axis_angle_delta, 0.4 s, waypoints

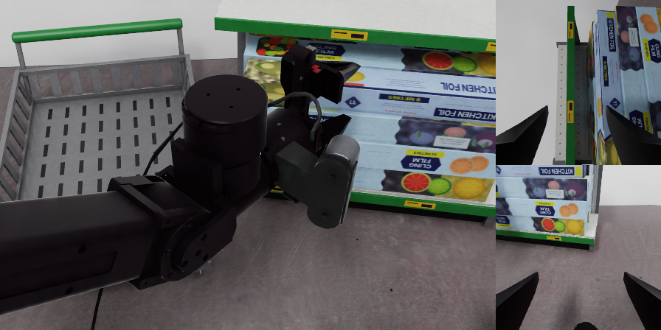R 240 -314 111, 97 -4 -26, -4 -100 -1, 92. L 401 -115 264, 68 -73 -4, -4 2 -100, 63. Camera -48 18 617, 71 -6 -70, -8 -100 0

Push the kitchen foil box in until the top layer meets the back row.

right position: 0.0 0.0 0.0
left position: -0.8 1.0 0.5; rotation: 0.41 0.91 0.07 0.7; gripper: 6.4
